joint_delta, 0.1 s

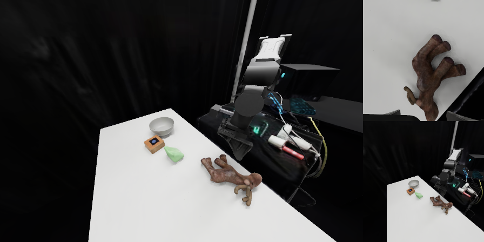R joints 22 105 88 -57 8 82, 364 172 158, 30 -3 -95, -83 -49 -25, 73. Camera 654 280 458, -41 -73 -55, -85 52 -5

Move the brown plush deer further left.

R537559522477527652500
